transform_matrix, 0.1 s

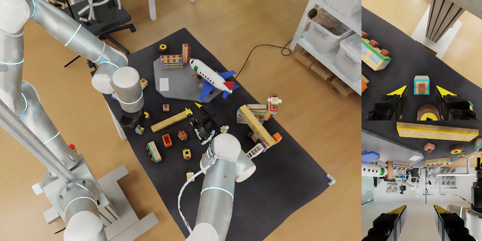R 604 -74 196, 0 100 0, -100 0 0, 45. L 388 53 66, 0 0 -100, -50 86 0, 45. Camera 181 -611 1260, 28 41 -87, 83 -56 0
right matrix: -0.001 -1.000 -0.004 0.604 0.004 -0.004 1.000 -0.074 -1.000 0.001 0.004 0.196; gripper: 0.045
left matrix: -0.863 -0.505 0.003 0.388 -0.505 0.863 0.004 0.053 -0.004 0.002 -1.000 0.066; gripper: 0.045

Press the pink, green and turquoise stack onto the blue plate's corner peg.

right matrix: -0.001 -1.000 -0.002 0.604 0.003 -0.002 1.000 -0.074 -1.000 0.001 0.003 0.196; gripper: 0.046
left matrix: -0.864 -0.504 0.001 0.387 -0.504 0.864 0.002 0.053 -0.002 0.001 -1.000 0.053; gripper: 0.046
